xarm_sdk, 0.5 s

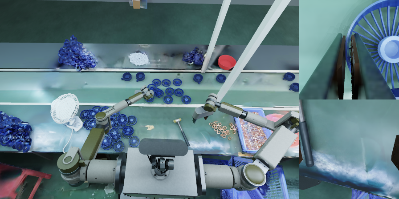R 424 -308 172, 0 0 -100, 35 -94 0, 84. L 703 111 16, 34 0 -94, 0 -100 0, 4. Camera -113 35 1261, 54 2 -84, 4 -100 0
right.set_servo_cartesian([423.7, -308.1, 171.8, 180.0, -0.1, 20.5])
right.set_gripper_position(847)
left.set_servo_cartesian([703.0, 110.8, 15.6, 179.9, -20.1, 0.2])
left.set_gripper_position(42)

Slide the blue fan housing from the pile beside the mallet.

right.set_servo_cartesian([423.8, -308.2, 171.9, 180.0, -0.1, 20.4])
right.set_gripper_position(848)
left.set_servo_cartesian([700.5, 110.4, 23.5, 180.0, -20.0, 0.1])
left.set_gripper_position(178)
